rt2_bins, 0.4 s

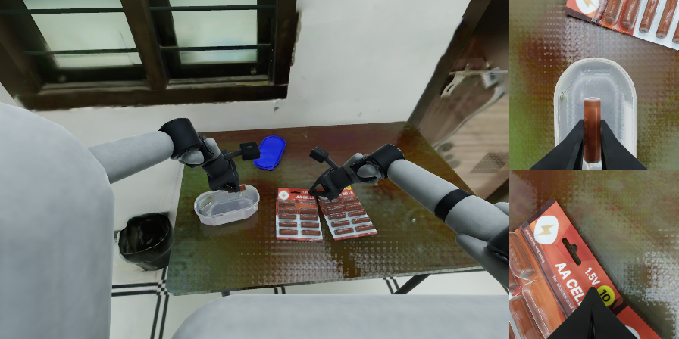R 549 -111 15, 15 61 -78, 77 -56 -30, 0. L 500 116 98, 10 -40 -91, -96 -27 1, 13. Base. Camera 64 61 613, 70 0 -72, 0 -100 0

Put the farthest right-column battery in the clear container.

0 128 128 128 128 128 128 255 134 117 104 137 129 126 255 128 128 128
